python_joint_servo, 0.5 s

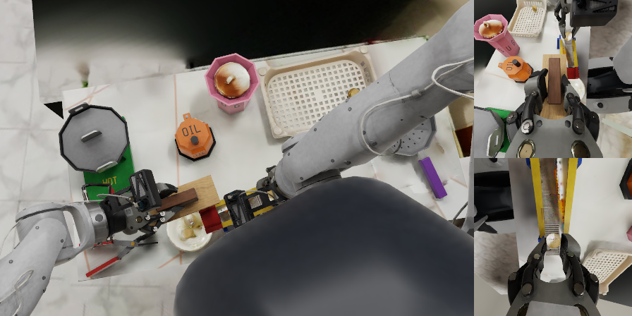R joints -150 65 122 -125 -3 8 29, 255 -99 85, 2 21 -98, 99 -10 0, 26. L joints 28 -31 -4 -99 53 -45 7, 324 86 152, -8 -86 -50, -100 10 -1, 24. Camera 181 19 1011, 19 -9 -98, -44 -90 0
right.servo_j([-2.618, 1.140, 2.136, -2.176, -0.045, 0.144, 0.511])
right.gripper.move(0.026)
left.servo_j([0.483, -0.545, -0.078, -1.732, 0.917, -0.787, 0.125])
left.gripper.move(0.024)

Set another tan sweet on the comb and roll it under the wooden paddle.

right.servo_j([-2.619, 1.139, 2.133, -2.171, -0.048, 0.140, 0.509])
right.gripper.move(0.039)
left.servo_j([0.445, -0.545, -0.031, -1.732, 0.911, -0.773, 0.139])
left.gripper.move(0.000)
